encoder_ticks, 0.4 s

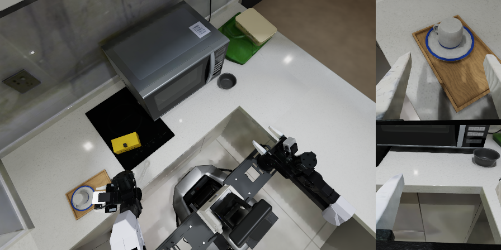R joints 1 -1 0 4 -2 2, 118 -327 176, 100 -2 -4, -2 -100 -3, 101. L joints -18 119 -47 -16 59 -50, 387 369 117, 56 75 -37, 79 -61 -3, 76. Camera 164 69 926, 26 -23 -94, -66 -75 0
2055,2042,2047,2093,2023,2071,101,1842,3398,1515,1865,2720,1480,76

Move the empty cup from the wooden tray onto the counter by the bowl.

2055,2042,2047,2093,2023,2071,101,1870,3574,1280,2074,2786,1317,76
